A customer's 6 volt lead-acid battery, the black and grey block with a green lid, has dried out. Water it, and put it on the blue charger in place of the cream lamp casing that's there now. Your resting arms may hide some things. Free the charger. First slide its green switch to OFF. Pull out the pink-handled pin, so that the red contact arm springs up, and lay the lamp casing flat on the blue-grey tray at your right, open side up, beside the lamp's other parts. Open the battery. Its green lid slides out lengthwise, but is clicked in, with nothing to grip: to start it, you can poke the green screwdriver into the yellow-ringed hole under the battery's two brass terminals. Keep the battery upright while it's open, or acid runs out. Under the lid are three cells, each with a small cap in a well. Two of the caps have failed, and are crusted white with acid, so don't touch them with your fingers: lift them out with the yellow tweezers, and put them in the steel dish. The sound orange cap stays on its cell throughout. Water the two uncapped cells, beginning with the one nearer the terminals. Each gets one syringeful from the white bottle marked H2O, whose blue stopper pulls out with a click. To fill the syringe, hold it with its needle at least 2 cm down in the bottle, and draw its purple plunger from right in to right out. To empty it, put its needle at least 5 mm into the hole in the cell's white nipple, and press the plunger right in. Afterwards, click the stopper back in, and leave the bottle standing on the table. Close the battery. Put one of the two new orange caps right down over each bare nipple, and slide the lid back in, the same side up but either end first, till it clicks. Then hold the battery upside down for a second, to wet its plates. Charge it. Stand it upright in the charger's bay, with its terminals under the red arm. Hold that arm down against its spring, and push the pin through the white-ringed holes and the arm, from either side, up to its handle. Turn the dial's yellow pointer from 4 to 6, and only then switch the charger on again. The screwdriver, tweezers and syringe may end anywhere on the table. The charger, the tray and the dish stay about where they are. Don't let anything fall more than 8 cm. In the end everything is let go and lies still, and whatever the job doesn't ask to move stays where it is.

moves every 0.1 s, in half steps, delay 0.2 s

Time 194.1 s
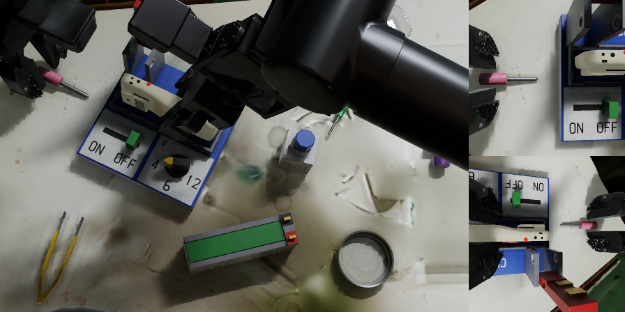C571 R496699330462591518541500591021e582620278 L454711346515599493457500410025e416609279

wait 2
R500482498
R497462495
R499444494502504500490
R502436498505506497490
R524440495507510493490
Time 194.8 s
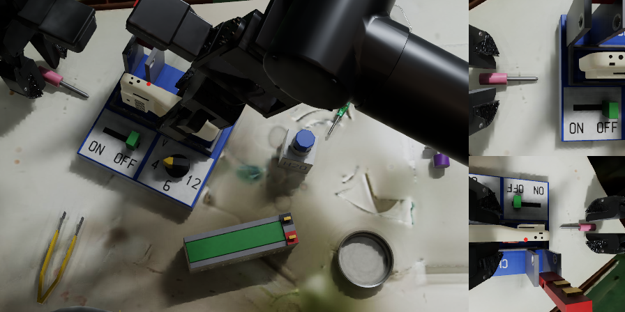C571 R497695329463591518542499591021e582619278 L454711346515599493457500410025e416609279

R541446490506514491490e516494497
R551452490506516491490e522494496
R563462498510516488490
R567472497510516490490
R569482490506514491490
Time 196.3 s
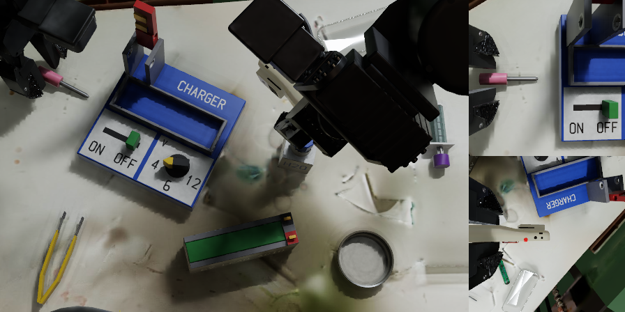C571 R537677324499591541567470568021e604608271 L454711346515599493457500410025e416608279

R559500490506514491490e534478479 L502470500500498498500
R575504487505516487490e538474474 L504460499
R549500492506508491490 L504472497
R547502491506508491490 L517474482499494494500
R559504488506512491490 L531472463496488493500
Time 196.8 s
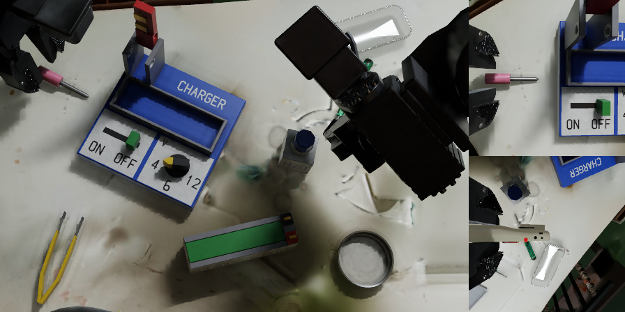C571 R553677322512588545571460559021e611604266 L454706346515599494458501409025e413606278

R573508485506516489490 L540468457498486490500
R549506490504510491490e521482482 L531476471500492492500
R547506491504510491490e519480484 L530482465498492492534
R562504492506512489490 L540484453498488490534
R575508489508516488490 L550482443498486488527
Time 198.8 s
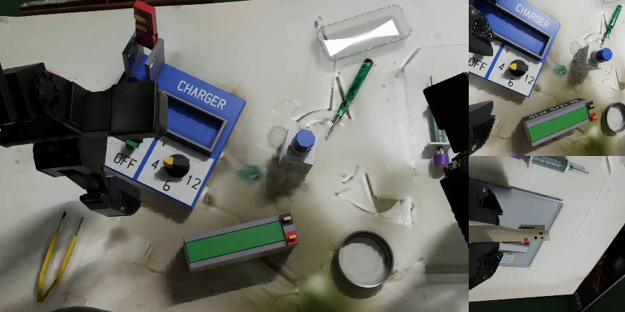C571 R611688314561564546567427513021e625602247 L488693307544590504500504400059e396612263

R563546487505516487490 L556502432495486487500
R538532488502510491490 L538502454496492491500
R521528492503508493490 L534504456496492493500
R512528498505508495490 L538506456498490492500
R513532493501506496490 L544508444496492491500
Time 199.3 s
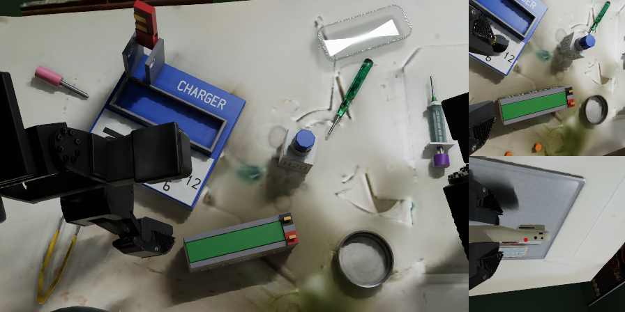C571 R622696313571557542561421503021e624606247 L497693297550586508511503401059e397620259

R511526494501506496490 L534508456496492493500e513542473
R505518497 L522506469497494495500e510532478
R504514497 L520510476497496495500
R502512500 L516512480497496495500
R500512498 L516512480497496495500
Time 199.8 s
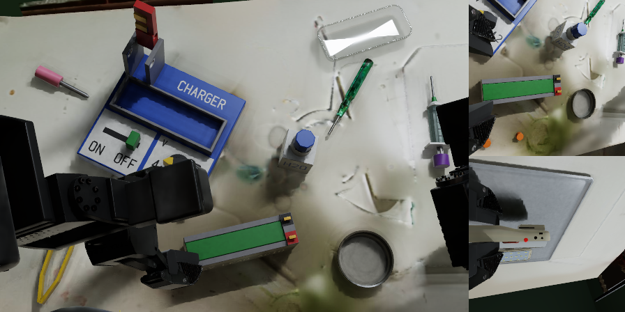C571 R624702312574554540559419499021e622610248 L504695289554584512519502402059e399628254

R500510498 L511512484
R502508498 L511510484498498498500
R500508498 L511510485500498498500
R500508498 L511510484497498496500
R500508498 L511508485497498496500
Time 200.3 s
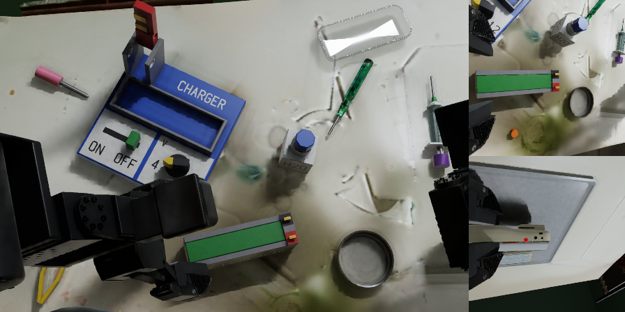C571 R624704312574554540559419499021e621611249 L507697286555582513522501402059e400631252

R500506498500500498514 L506506491
R500502498500500498511 L505504493
R500500498500500500509 L503502495
L504502497
L504502497
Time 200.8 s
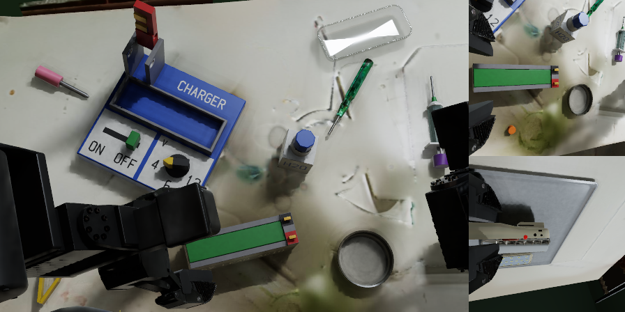C571 R624705312575553540558419499029e620612249 L508698284556582513523500403059e400632250

L504502497
L502502498
L502502498
L501500496
L501502496
L501502496
L501502496
L501502496
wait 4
R476496501 L500514502500498500500
R451492502 L501526506
R442490506494490501500 L499534504
R459480510491480496500e482454555 L500530500
R467482511487474495500e493466528 L500528498
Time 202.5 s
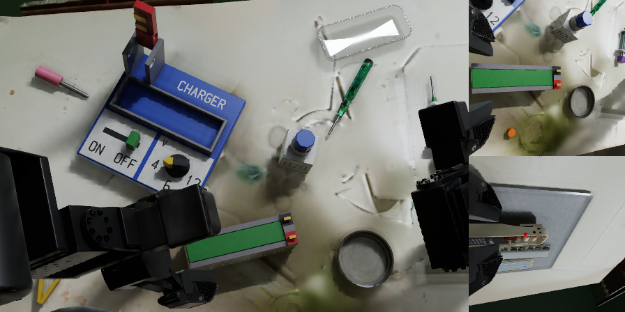C571 R618705312574555539560420500031e619610253 L508702285556581514524500403059e401633250

R467486511483468497500 L500528498
R466486513481466498500 L500518498
R468486513481466498500 L500508498
R467488517481466498500 L500500500500498500469
R469488517481466498500 L498500502500498500469
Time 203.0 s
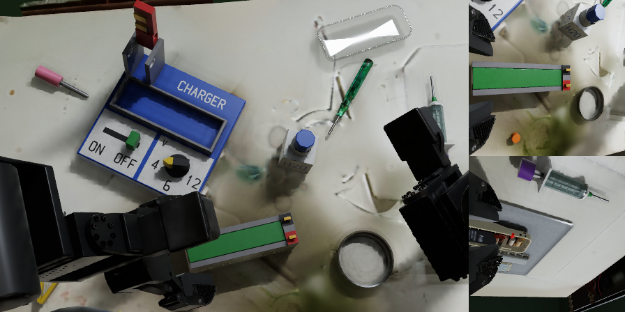C571 R609701315564559549555420525031e617602260 L508707284556582514524500403059e401634249

R467488519481466498500 L500500500500500500475
R467488517481466498500 L500498500500500500489
R467488519481466498500 L500498502500500500489
R469490517481466498500 L500498502500500500489
R469490518481466498500
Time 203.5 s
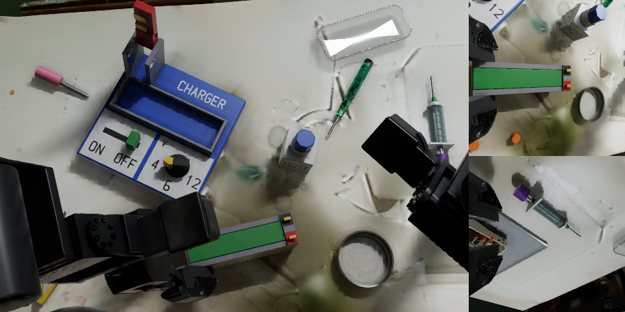C571 R601699319548568555542427554031e617596263 L508708284556582514525500403040e401634248

R469490517481466498500
R469488518481466498500
R469490517481466498500
R469490518481466498500
R471492516481468498500e495468507
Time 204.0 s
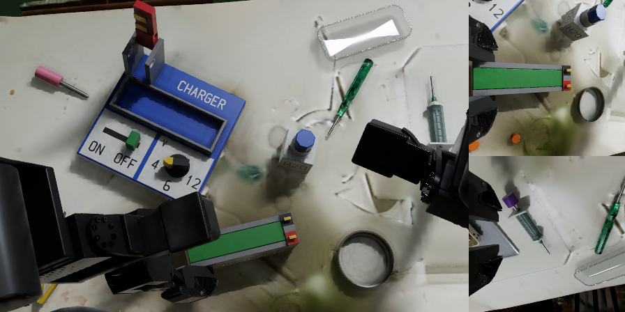C571 R592698323532577555521438575031e615589266 L508708284556582514525500403040e401634248

R473492518481468498500e493464507
R473494516481468498500
R473494516481466498500
R475494517481466498500
R479496518483468497500
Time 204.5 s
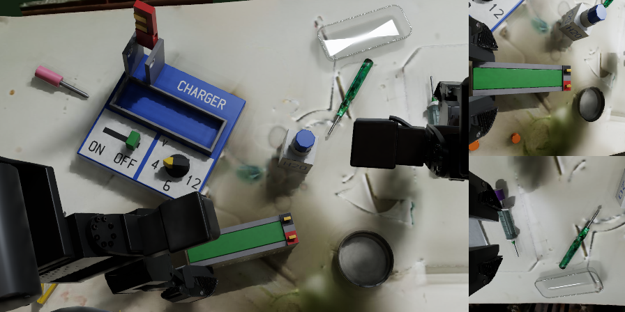C571 R583696328517586548496452588031e613580268 L508708284556582514525500403040e401634248

R482496520483468495500
R480496520481468496500
R480496524483468497500
R481496526483468497500
R480500522483468497500
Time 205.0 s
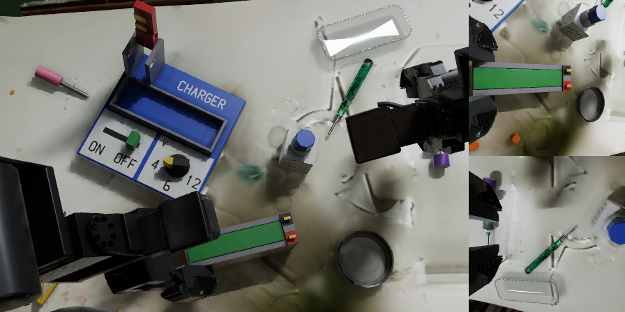C571 R574696332504593535468468589031e607570272 L508708285556582514525500403040e401634249

R479498527483468497500e479500517
R480500524483470497500
R477504525483470497500
R475506526483468497500
R477510527483468497500
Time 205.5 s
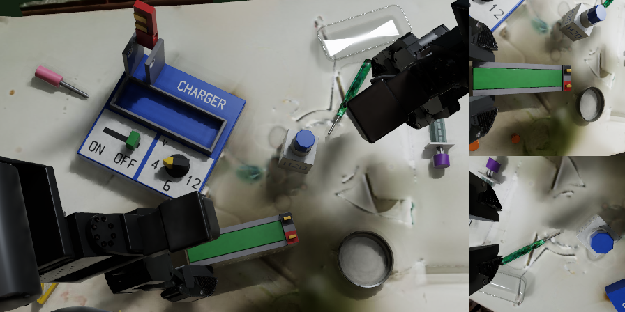C571 R567696336497598519442483580031e601569277 L508708285556582514525500403040e401634249

R481512526484470499500
R489510518490482500500
R495512515494486499500
R494514509491484498500
R492514510491484498500
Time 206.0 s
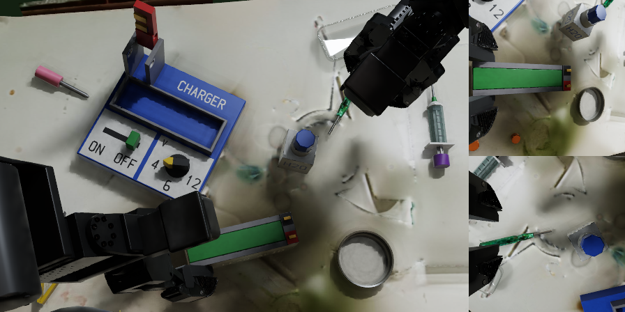C571 R562699340495600505424493565031e592575283 L508708285556582514525500403040e401634249

R494510511494486499500
R498512509494488499500
R499512506494490499500
R501514506494488499500
R501510506496492499500
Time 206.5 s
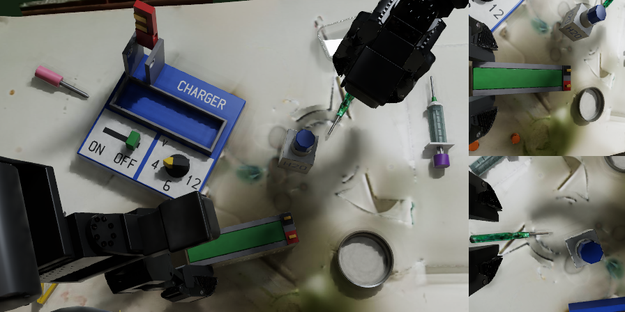C571 R560702341496600497416498554031e586581286 L508708285556582514525500403040e401634249

R501506506
hold
hold
hold
R495512505500498500500
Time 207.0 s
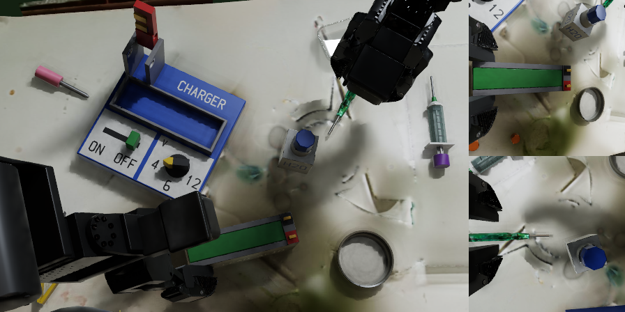C571 R560704342496600494414500551031e583586287 L508708285556582514525500403040e401634249

R493522507500496500500
R495520505
R501518504
R501518504
R500518502
R500510500
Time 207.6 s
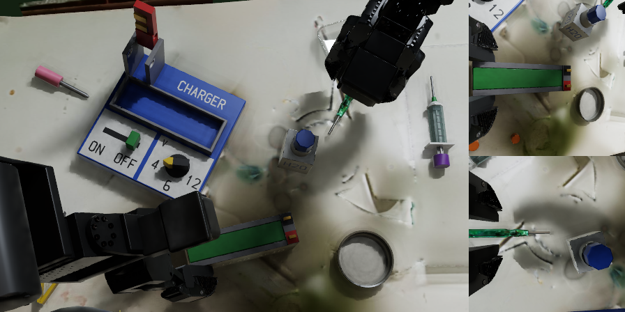C571 R559708343496600494413500549031e580590288 L508708285556582514525500403040e401634249

R500510502
R500512502
R502516500
R500512500
R500508500500498500469
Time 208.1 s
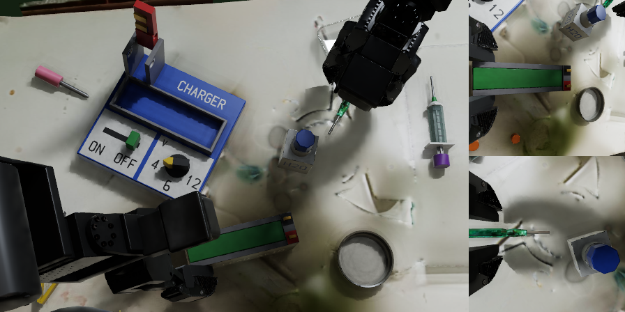C571 R559711343496600494413500549031e579593288 L508708285556582514525500403040e401634249

R500502502500498500469
R500500502500500500477
R500500502502500500488
R500500500500500500488
R500500500500500500488
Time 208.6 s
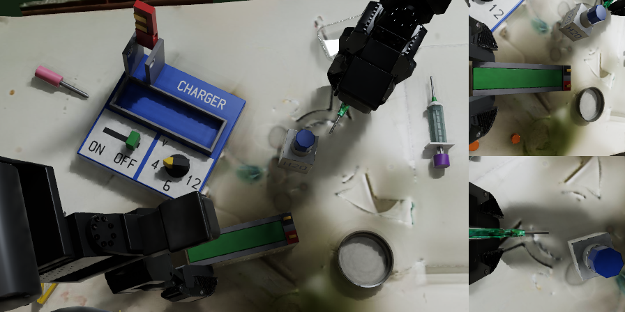C571 R559712343497600494413500548012e578595288 L508708285556582514525500403040e401634249

hold
hold
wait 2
R500476502
R500454500500504500490
R507444482502518500490
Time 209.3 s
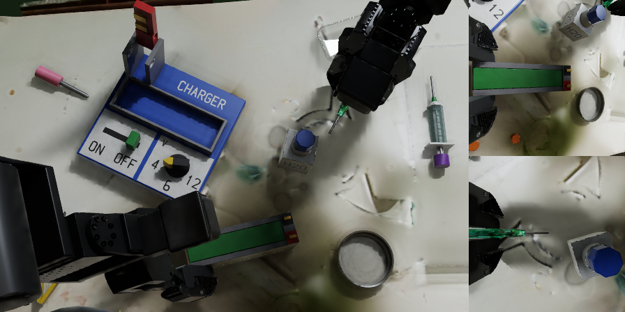C571 R559712342496600494412500548013e579593288 L508708285556582514525500403040e401634249

R512450459500528500490
R512466430498530500490
R509478425498532500490
R505490442498520500490e548472474
R505494446498520500490e547484472
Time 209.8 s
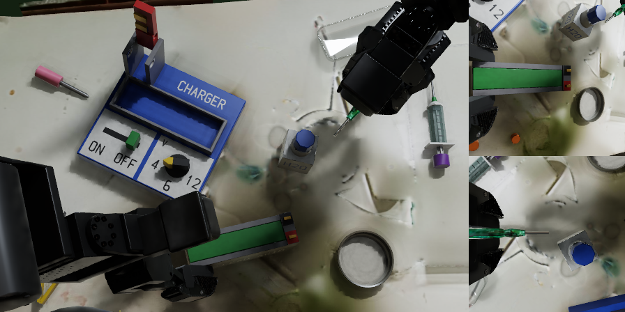C571 R561702335495600496425499566013e591578284 L508708285556582514525500403040e401634249

R506494438500528502490
R501496447498520502490
R501498445498520500490
R504500438500530500490
R503502444498522500490
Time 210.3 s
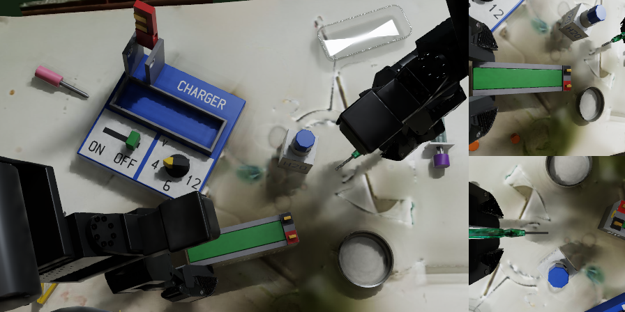C571 R563701321494600496440499580013e602573277 L508708285556582514525500403040e401634249

R499502443498520500490
R499502443500526500490
R497504445498522500490
R489502457500518500490e520512486
R485500466500518500490e516516489
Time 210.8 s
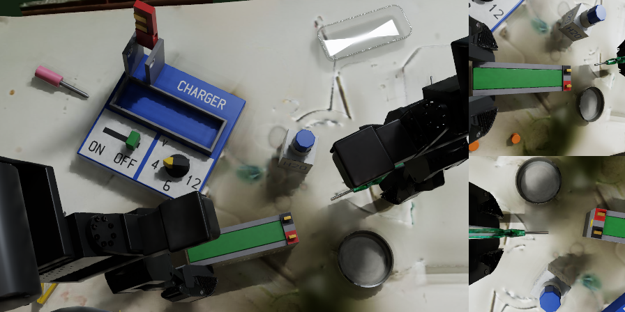C571 R563702307493600497459500591013e607571272 L508708285556582514525500403040e401634249

R480502463498514500490
R484502473500512500490
R490502482500508500490
R487502488
R487500495500502502490
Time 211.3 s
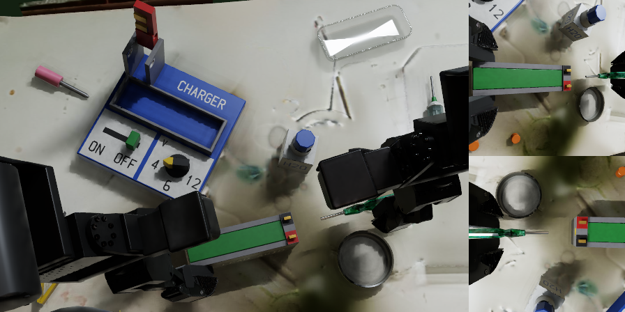C571 R561702300494600498472500596013e610573271 L508708285556582514525500403040e401634249

R483500495500504502490
R485500495
R484500493
R487500495498502500490
R493500497
